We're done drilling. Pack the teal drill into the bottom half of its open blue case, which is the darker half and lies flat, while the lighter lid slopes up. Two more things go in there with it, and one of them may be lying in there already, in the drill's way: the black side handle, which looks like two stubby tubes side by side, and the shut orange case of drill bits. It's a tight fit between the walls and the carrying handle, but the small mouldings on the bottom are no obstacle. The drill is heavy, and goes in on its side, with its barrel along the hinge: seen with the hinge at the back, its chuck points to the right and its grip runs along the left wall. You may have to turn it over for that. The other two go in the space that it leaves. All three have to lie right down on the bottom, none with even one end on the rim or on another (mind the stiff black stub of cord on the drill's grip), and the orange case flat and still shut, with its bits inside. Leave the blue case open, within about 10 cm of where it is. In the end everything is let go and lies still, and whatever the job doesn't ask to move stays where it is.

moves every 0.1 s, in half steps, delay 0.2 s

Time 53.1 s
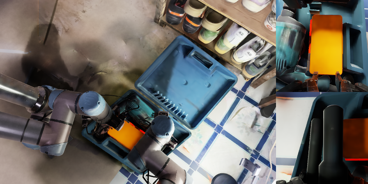C574 R529765267508599494421510560075 L474755284512599493443501418037

R500568500
R500564500
R500560500
R500554500
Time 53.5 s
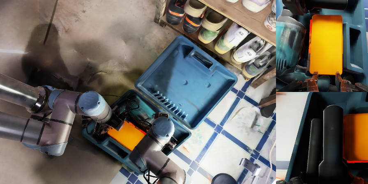C574 R529772267507600494421509561075 L474755284512599493443501418037

R500550500
R500540500
R500532500
R500522500
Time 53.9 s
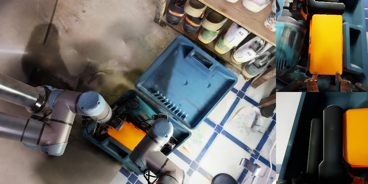C574 R529779267507600494421509561075 L474755284512599493443501418037

R500514500
R500508500
hold
hold
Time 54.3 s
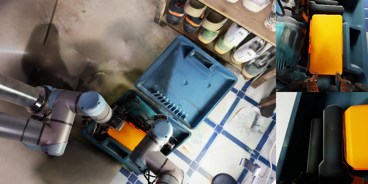C574 R529782267507600494421509561075 L474755284512599493443501418037

hold
hold
R500500500500500500514 L500498500500498500540
R500498500500500500506 L500498500500498500540
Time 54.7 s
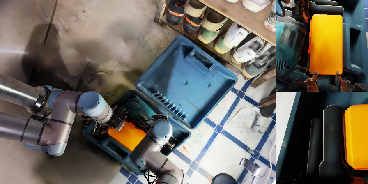C574 R529783267507600494421509561075 L474755284512599493443501418037

R500498500500500500506 L500500500500498500540
R500500500500500500506 L500498500500500500540
R499490501500500500506 L501498501500500500540
R499482501 L500498500500500500529
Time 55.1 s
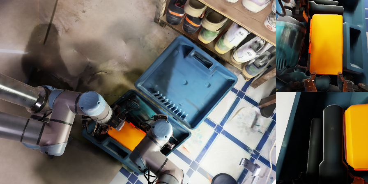C574 R529783267507600495421509561080 L474755284511599493444501417052

R497452503 L501500501500500500515
R498424504 L500500500500500500511
R498384504 L500500500500500500507
R497352503
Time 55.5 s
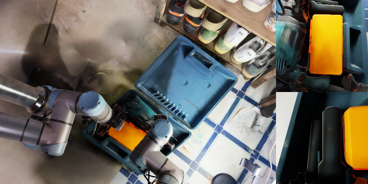C574 R529781267507600494421509561081 L474754284511599493444501417084

R499330501
R500316500
R501336499
R500362497
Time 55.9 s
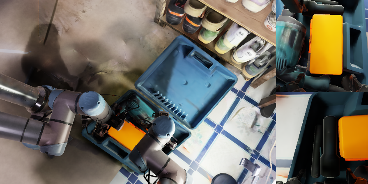C574 R529765268507600494421509561081 L474754284511599493444501417088

R500404497
R500440497
R501466499
R500482500
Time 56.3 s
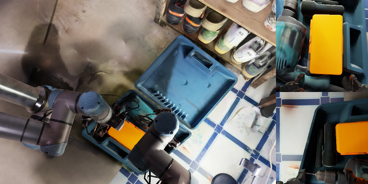C574 R529748268507600494421509561081 L474754284511599493444501417088

R500490500
R500494500
hold
hold
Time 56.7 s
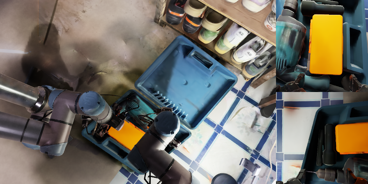C574 R529745267507600494421509561081 L474754284511599493444501417088

hold
hold
hold
hold
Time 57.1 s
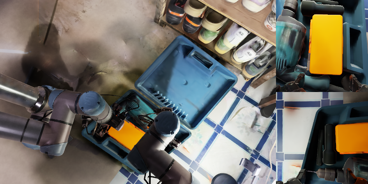C574 R529745267507600495421509561081 L474754284511599493444501417088

hold
hold
hold
hold
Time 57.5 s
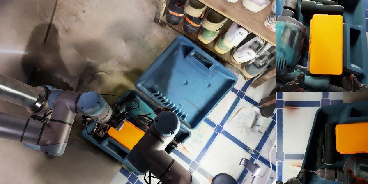C574 R529745268507600495421509561081 L474754284511599493444501417088

hold
hold
hold
hold
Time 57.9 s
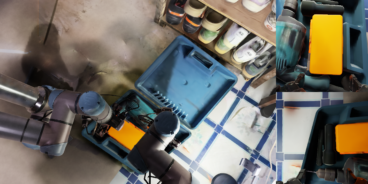C574 R529745267507600495421509561081 L474754284511599493444501417088

hold
hold
hold
hold
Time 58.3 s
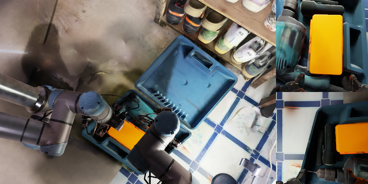C574 R529745267507600495421509561081 L474754284511599493444501417088

done
